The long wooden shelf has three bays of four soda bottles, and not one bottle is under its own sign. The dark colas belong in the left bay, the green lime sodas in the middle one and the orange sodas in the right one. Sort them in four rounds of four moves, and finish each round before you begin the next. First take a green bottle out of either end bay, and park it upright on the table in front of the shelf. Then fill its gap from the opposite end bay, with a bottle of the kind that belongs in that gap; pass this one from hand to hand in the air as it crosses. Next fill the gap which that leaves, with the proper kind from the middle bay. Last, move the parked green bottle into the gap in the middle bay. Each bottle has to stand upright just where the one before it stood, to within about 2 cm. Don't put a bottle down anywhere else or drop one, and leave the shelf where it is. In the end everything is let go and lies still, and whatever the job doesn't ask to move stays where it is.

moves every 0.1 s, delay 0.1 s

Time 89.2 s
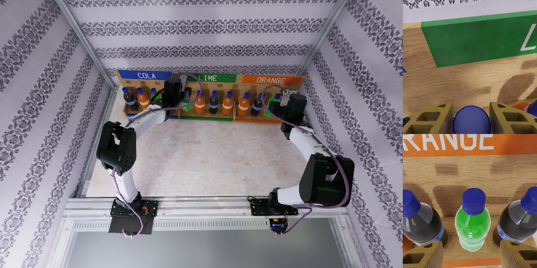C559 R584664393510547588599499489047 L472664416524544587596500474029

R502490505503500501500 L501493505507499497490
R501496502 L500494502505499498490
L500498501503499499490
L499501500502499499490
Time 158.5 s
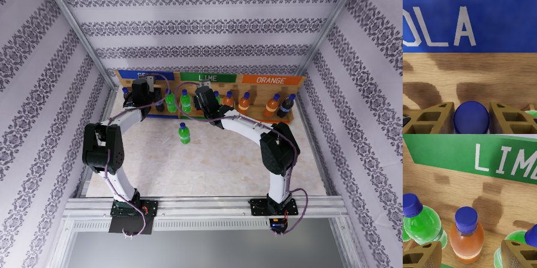C559 R492661403483544588598499520049 L432667420508543590600498492028

L499502499
L500502499
L500502499
L500502499
L501502499
L501502500
R494506510 L506489503503503498521
R488512521500498500500 L512476506508505497521
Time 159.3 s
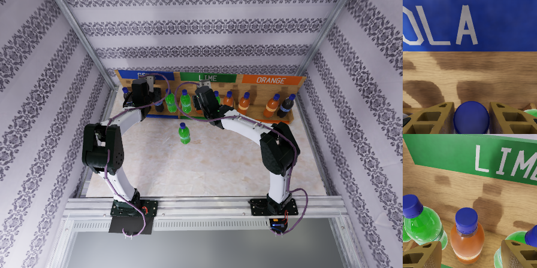C559 R492661403482544588598499520049 L432667420507544590600499492029

R486517530 L512477506508505497519
R488525533 L512472509511505496500
R494525525497499499500 L512459508511504495500
R496519518498500500500 L512446507511504495500
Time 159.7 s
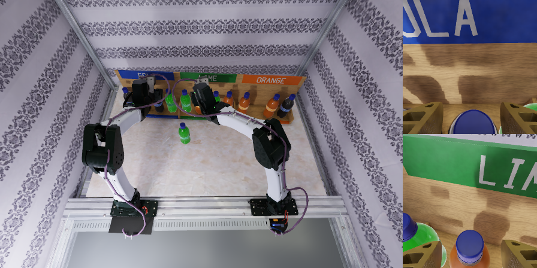C559 R489665413484542589598498518049 L431668419507546588600500492047

R495511509 L511435499511504495500
R495508505 L511425493513504495500
R495509503498498500500 L510433480513505495500
R495510503498498500500 L509446472512506495500
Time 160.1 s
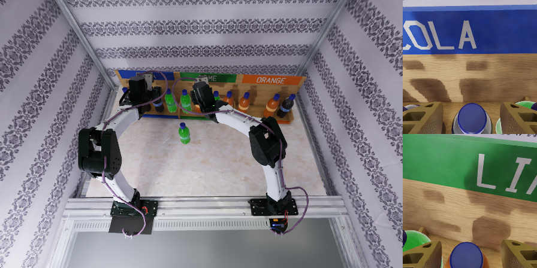C559 R489665414485542589598498518049 L431657414507545589600500492047

R495511502498498500500 L510464465509507495500
R495511502497498500500 L512480462506509496500
R496511502497498500500 L517487463504511496500
R497508501 L522488464505512496500
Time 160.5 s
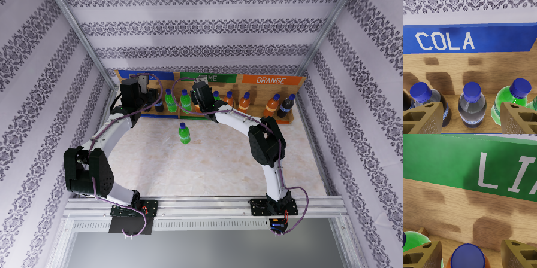C559 R488666415484542589598498518049 L430652401509544589599500490047

R500505500 L528488465506513496500
R501502499 L533489466506514496500
R501502499499500500460 L538490467506516496500
R501502499499500499460 L541491467506517495500
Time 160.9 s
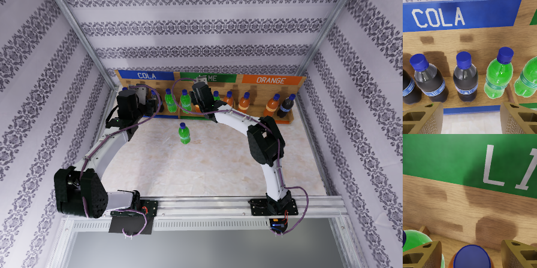C559 R488667415483543589598499519029 L433654387514546588599501483047

R501502499499500499471 L541492467506517495500
R501502499499500499473 L540493466505517495500
R501502499499500499473 L540492466505517495500
R501502499499500499473 L539492465505517495500
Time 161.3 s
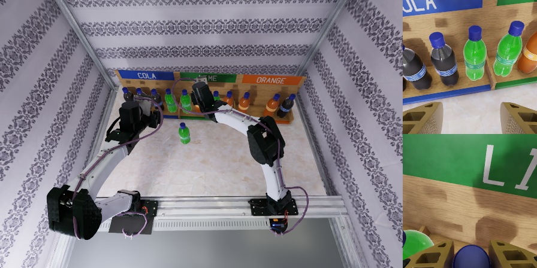C559 R488667415483543589598499519028 L440657375523547585596501473047

L538493466504517495500
L537494468504516495500
R499486502504500502490 L535494471503515495500
R498471505508501505490 L533495473503515495500
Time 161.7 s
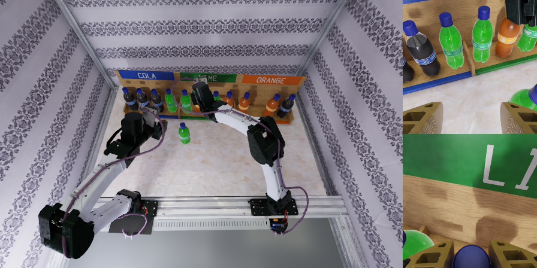C559 R488667415483543589598499519028 L447659363533548581592502462047

R498471505508501506490 L526492483504511495500
R498458501508501506490 L524491485504510494500
R497445496507500506490 L526491484504511494500
R496440483507500506490 L528492483504511494500
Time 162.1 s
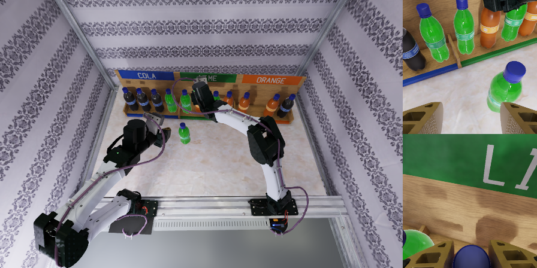C559 R488667415484545588598498519028 L451661357538549578589502455047

R495435472509500507490 L528492484504510494500
R496436461510501508490 L528494491504508494500
R496437466511502509490 L522492497504505494500
R498443464511503509490 L522492501504504493500
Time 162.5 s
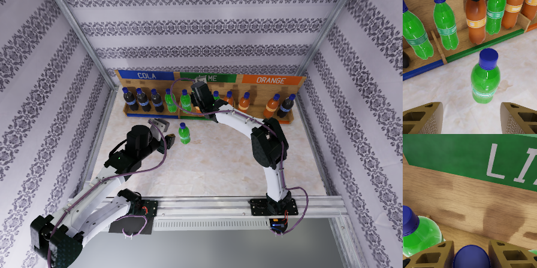C559 R487663406482547586597497523028 L456664351544551574586503448047

R510451466511505509490 L522490506505503492500
R521458461510507508490 L524492509505503492500
R532456468511507509490 L524491513505502491500
R537449477513507510490 L524486516507501490500
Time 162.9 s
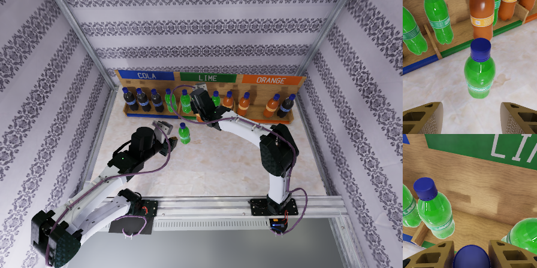C559 R490663395483550585597496523028 L458668351543554572585504447047

R543448488515508511490 L524482517508501489500
R546449496515508511490 L523480517508501488500
R550452502515509511490 L523480516508502488500
R549454503515508510490 L522479516508502488500
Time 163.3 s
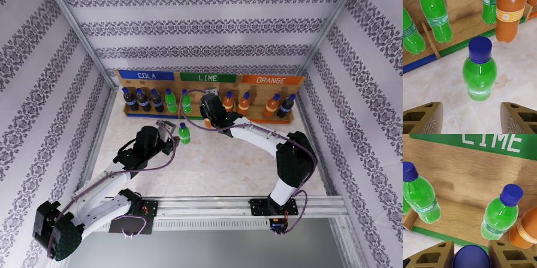C559 R504661390487550586598496517028 L459670353542554573585505448047

R545455501515506509490 L521478514508502488500
R541456499515504509490 L520477512508502488500
R541457499515503509490 L519476510508502488500
R541458499515503508490 L519476509507502488500
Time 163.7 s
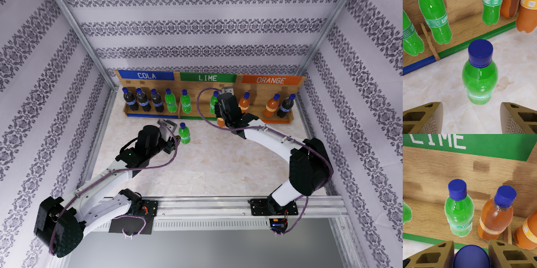C559 R520660390493549587599497510028 L460670354542554573585505448047

R541458499515503507490 L518477509507502488500
R539458499515503507490 L518478509507502488500
R539459499516503506490 L517478508507502489500
R539461499516502506490 L514479507507502491500
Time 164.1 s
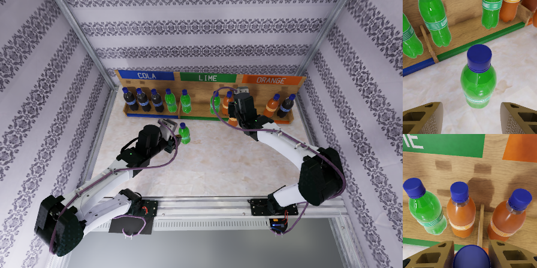C559 R535659389498549587600498504028 L462669355544552574585502448047

R540462499516502505490 L511480506506502493500
R540462500516501504490 L508484505505502495500
R539460501516501504490 L506487504504502496500
R538460502516500503490 L504490503503501498500
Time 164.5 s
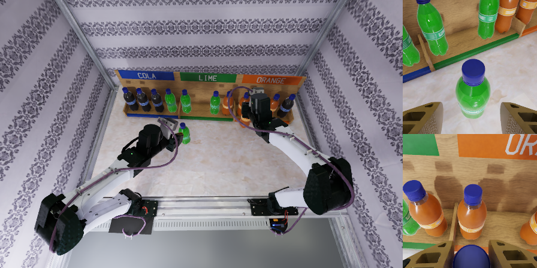C559 R551659388503549587600498498028 L464666356547547575585499447047

R534461508516499503490 L502493502
R532463514516498502490 L501495501
R523464526516497501490 L501496501
R515464537517497500490 L500497501
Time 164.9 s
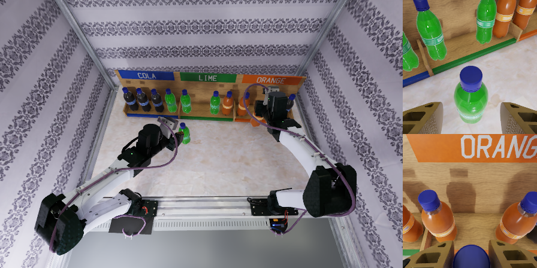C559 R565658389506549587600499494028 L465665357548545575585499447047

R504464549517496500490 L499498501
R499459555518496500490
R498460552519496501490
R498464548520497501490
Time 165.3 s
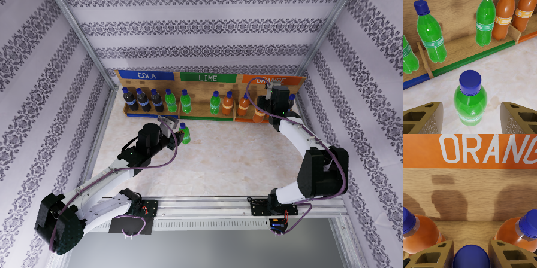C559 R567663403504550586600499495028 L465664357548544576585499447047

R498475535519498500490 L499502500
R497482525518498500490 L499502500
R497479518518498500490 L499502500
R497478512516498500490 L499502500
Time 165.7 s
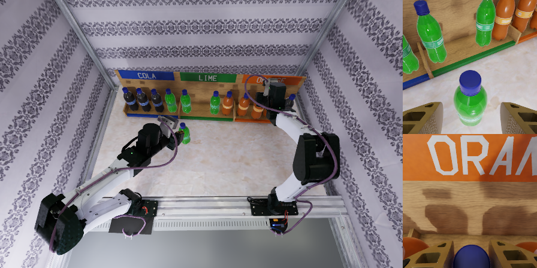C559 R567667408504549587600500496028 L465664357548544576585499447047

R498483507513498500490 L499502500
R498486504510499500490 L499502500
R498489503509499500490
R499492502507499500490
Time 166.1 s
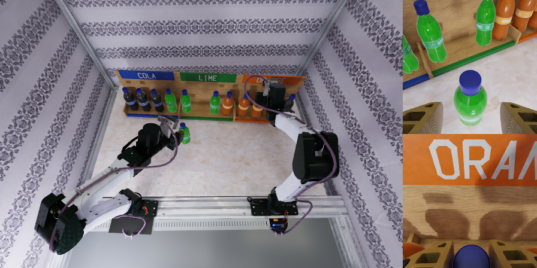C559 R567667409503547588600500496028 L465664357548545576585499447047

R499495502506499500490
R499498501505499500490
R499500500504499500490
R499501500504499499490
R499501500504499500490
R499501500504499500490
R499501500504499500490
R499501500504499499490
R499501500504499500490
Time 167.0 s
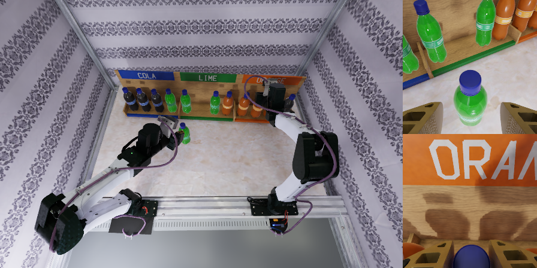C559 R567667409503546589600500496028 L465664357548545576585499447047

R499501500503499500490
hold
hold
hold
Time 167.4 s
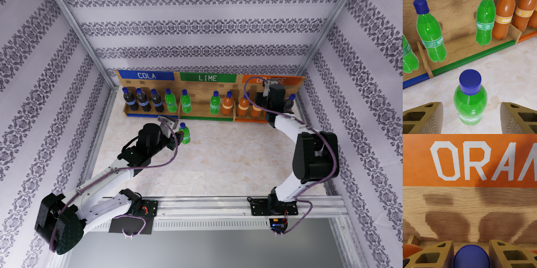C559 R567667409503544590600500497028 L465664357548545575585499447047

hold
hold
hold
hold
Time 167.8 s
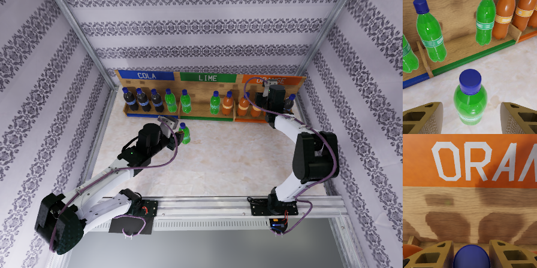C559 R567667409503544590600500497029 L465664357548545575585499447047

R499498498500499500520 L506506510
R499495498501499500520 L512513520501500499500
R499495498501499500518 L517515528
R499492500 L520507531505501497500
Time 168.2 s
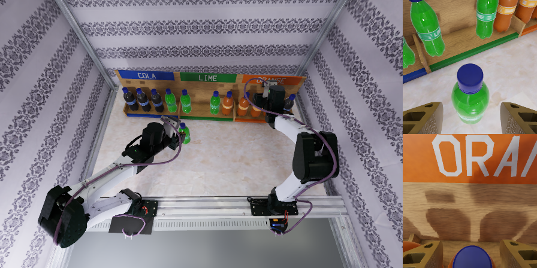C559 R567668408502544590600500498047 L467673360546552572585499447047

R500477499 L517492527508500495500
R500464498 L514483523509500494500
R500454490 L509479516509500494500
R500442483504501499500 L506482511508500495500
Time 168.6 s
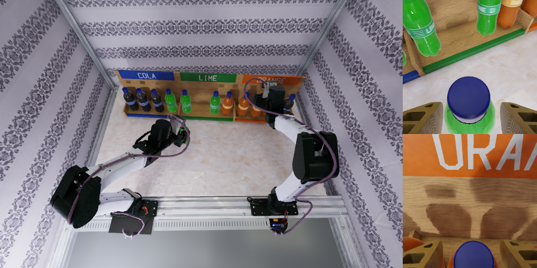C559 R567668408502547588600500498047 L471675365546550573585499447047

R500442470506500499512 L504486507506500496500
R499451461506500499512 L503488506505500497500
R503469455505499500506 L503490505505500497500
R507489451503499500500 L503490505505500497500
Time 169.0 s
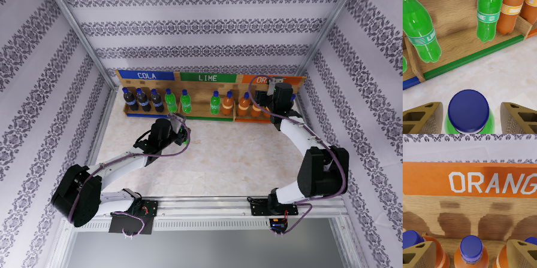C559 R567654398501540592600500499058 L471673366547548574585499447047

R517502459503498500500 L502491505504500497500
R526505468505497499500 L502495503503500498500
R532502481509496499500 L501498502501500499460
R531498490512494499500 L500500501500500500460
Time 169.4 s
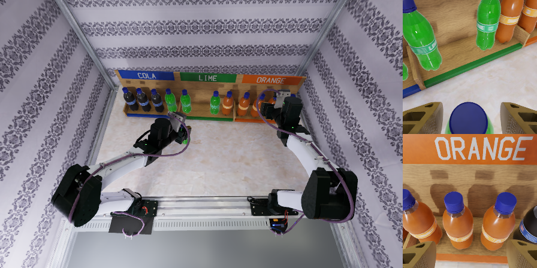C559 R576662385502543590600501498058 L472671368548544576585499447029

R529493495515492499500 L499502500499500500472
R528491497517491499500 L499502500499500500472
R526493499517491499500 L499502500499500500473
R524497500516490498500
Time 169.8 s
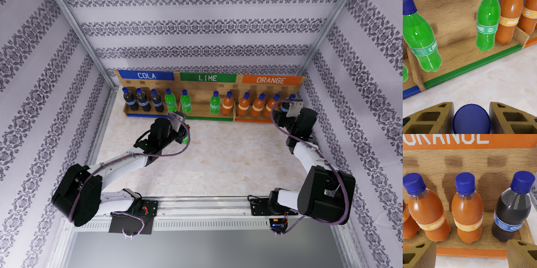C559 R589668382499535594600503499058 L472671368548544576585499447029

R520496501515490498500 L502489503504500498490
R519493501516490497500 L504476507508500495490
R516490502515491497500 L505463510508500495490
R515491501514491496500 L507450513508500495490
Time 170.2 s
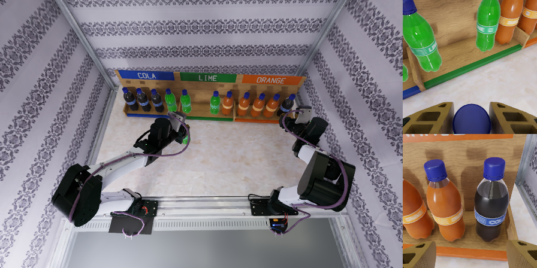C559 R598673380494527596600505504058 L472671368548544576585499447028

R513491504513492496500 L511441520508499495490
R512493505512493496500 L513440523507498496490
R509494509510494497500 L516454527504495497490
R507493513508495497500 L517469528501493498490
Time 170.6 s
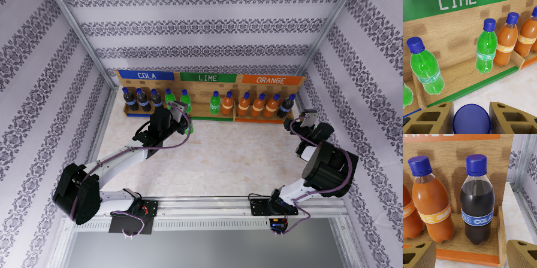C559 R604676381490520597599504509058 L477655375550537579585499447028

R505489516507497497500 L519481530500490499490
R505485519507498497500 L520484531500488498490
R505482521507499496500 L521482532502488497490
R503484521506499497500 L520478534503487495490
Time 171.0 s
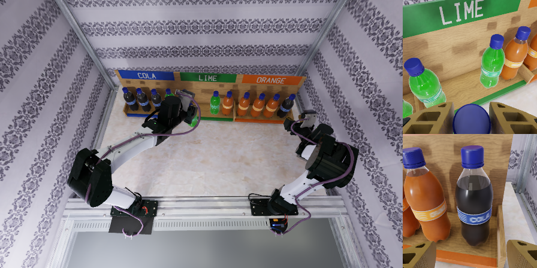C559 R605678383488518598599503511058 L483655386543541580588500453028

R501486520504499498500 L516475536504487495490
R500487520504499498500 L514475537504487495490
R499487519504500498500 L511476538504489495490
R500488518503500499500 L509479538504490496490
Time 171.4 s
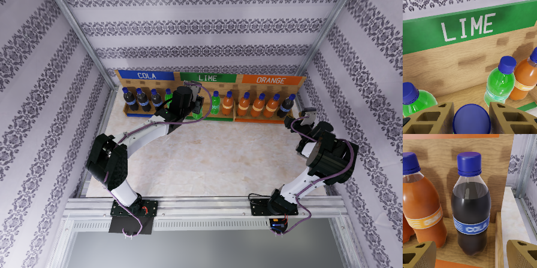C559 R605678387487517598599502513058 L489654398536540584592499461028

R501488515503501499500 L505482539503492497490
R503487513503502499500 L502484540503494497490
R503488511503502499500 L497491538503494497490
R503489511502502499500 L495499534503495497490
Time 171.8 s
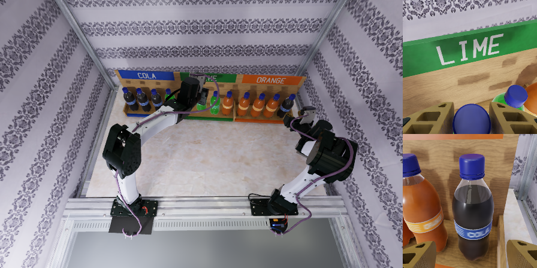C559 R605678388486517598599502514058 L492654410532540586594499465028

R502488511502502499500 L497509522503497497490
R502488511503502499500 L501511513504499497490
R502491508 L504501507506500496490
R503496504 L503497503505500496490
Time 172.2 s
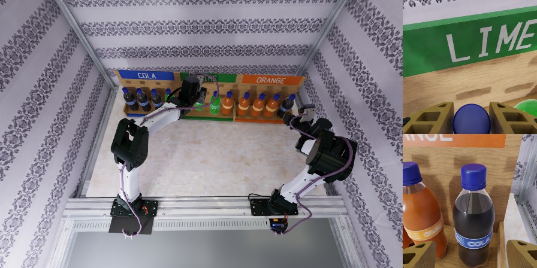C559 R605675390486515598599500514058 L491663415529544585595500467028

R503498502 L502497501504500497490
R502499501 L501500500503499497490
L500503500502499498490
L501504500501499498490
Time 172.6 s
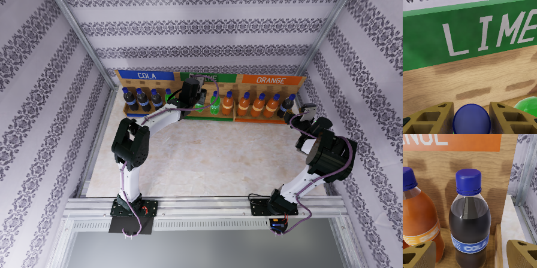C559 R606675390488514598599501512058 L490665415529544585594501467028

L501502500501500498490
L501502499501500498490
L500503499501500499490
L500504499500499499490
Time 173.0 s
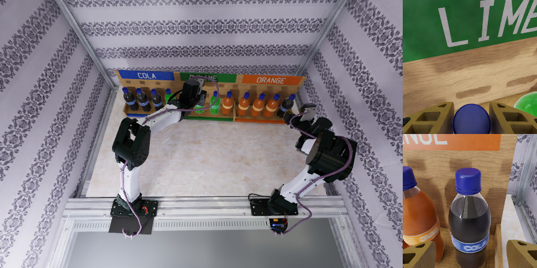C559 R606675390488514598599501512058 L490667415529546584594501467028

L500502499
hold
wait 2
L500501499501500499521
L500501499501500499521
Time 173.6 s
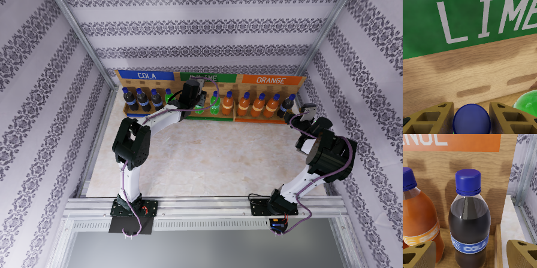C559 R606675390488514598599501512058 L491667415529545584594500467038

L500501499501500499518
L499504497
L499493496
L498480495
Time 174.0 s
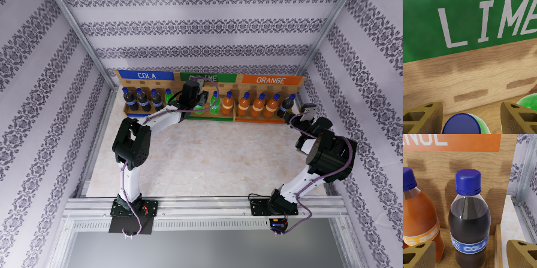C559 R606675390488514598599501512058 L491667415530543585594500467048

L497468489
L494458483
L491454472500499499500
L488455464
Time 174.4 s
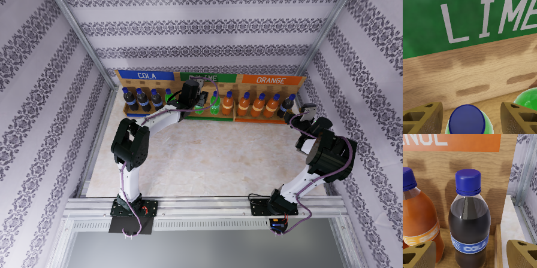C559 R606675390488514598599501512058 L489663413529545584594500467048

L483468458500497499500
L481486454497496502500
L475498460496495503500
L468501466496494503500
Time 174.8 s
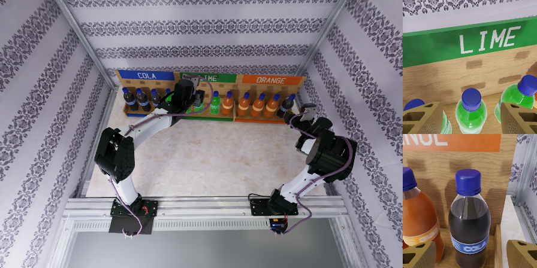C559 R606675390488514598599501512058 L484654401530542586595498468048

L459501477497492502500
L456499485499492502500
L450498494499491501500
L448498498500491501500
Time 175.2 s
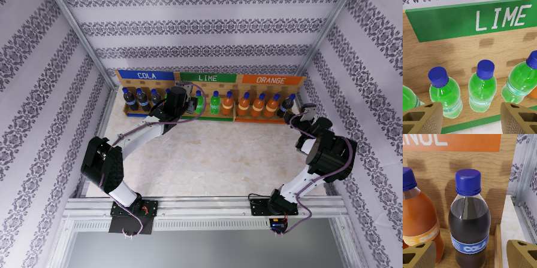C559 R606675390488514598599501512058 L473657395524545586596499473048

L451495499501493501500
L456494497502495500500
L459493499502497500500
L462493500503498500500
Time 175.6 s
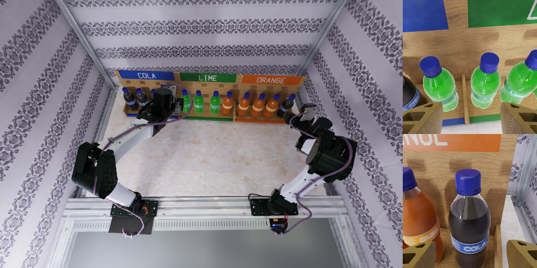C559 R606675390488514598599501512058 L457659396515546587599499484048

L475492500
L482494505503502501500
L489495509503503501500
L489497512502503501500
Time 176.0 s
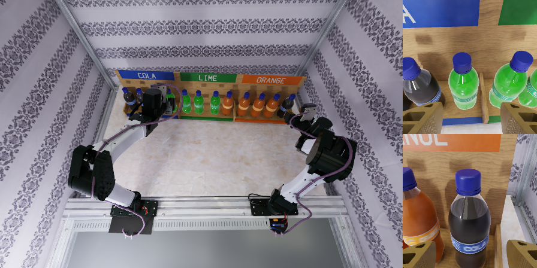C559 R606675390488514598599501512058 L449659398514545588599498486048

L491500510501503502500
L497504511500503502500
L502505511500503502500
L503503512500503502500
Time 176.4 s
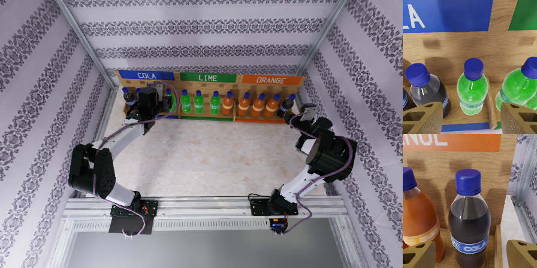C559 R606675390488514598599501512058 L447661400514545588599497485048

L502500513501502502500
L501496514502502502500
L501492515503501502500
L501491516503501502500
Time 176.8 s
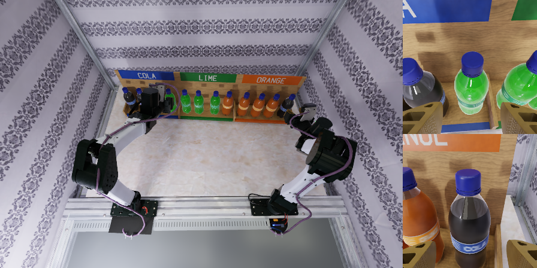C559 R606675390488514598599501512058 L447664402515546587599497485048

L501490513503501502500
L500491510503501502500
L499491508502501502500
L499491507502501502500
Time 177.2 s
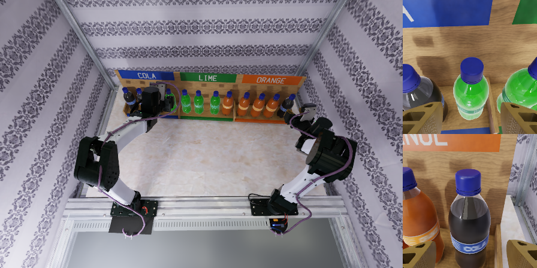C559 R606675390488514598599501512058 L448664404515546588599497485048

L499491507
L499492507
L499494505
L500498502
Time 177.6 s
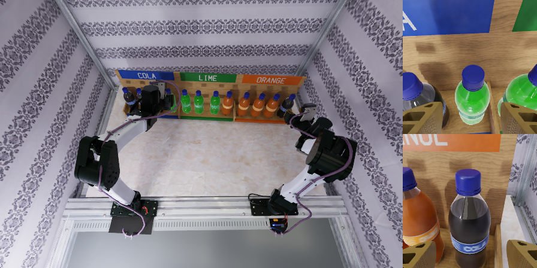C559 R606675390488514598599501512058 L447661406515544589599499485048

hold
L501502499
L500502499
L500502499
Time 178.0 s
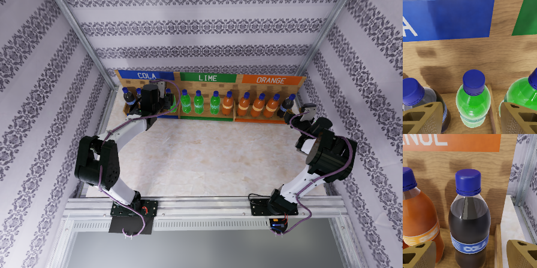C559 R606675390488514598599501512058 L448661406515543589599499484048

L500502499
L500502499
L500503499
L500503499
L500503499
L500502499
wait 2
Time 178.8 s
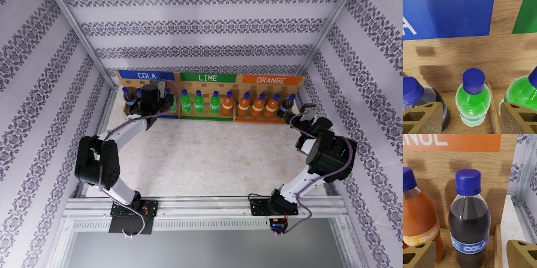C559 R606675390488514598599501512058 L447662406515544588599500484048

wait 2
L503505511
L506511523
L508515531
L507514532
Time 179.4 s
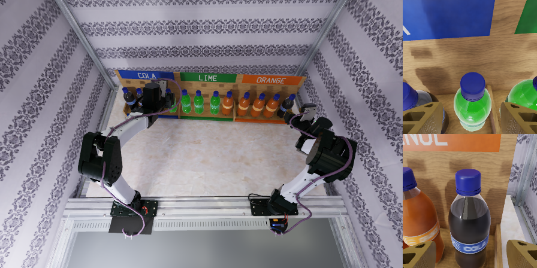C559 R606675390488514598599501512058 L449666411514547587599500484048

L505505525503500499500
L503496519505500498500
L501490512506500498500
L500489509506500498500
